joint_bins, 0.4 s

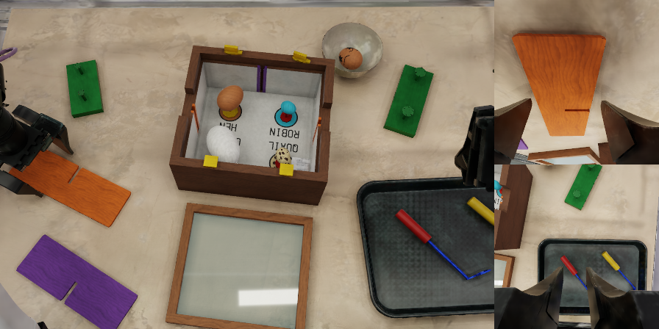R joints -4 60 67 -51 -6 -6, 275 -311 242, 70 4 -71, 7 -100 1, 29. L joints 14 118 83 -55 0 -48, 353 369 24, 0 0 -100, 89 -46 0, 90. Camera 0 2 855, 40 0 -92, -1 -100 0

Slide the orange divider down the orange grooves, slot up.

128 128 128 128 128 128 85 128 132 127 128 128 128 253
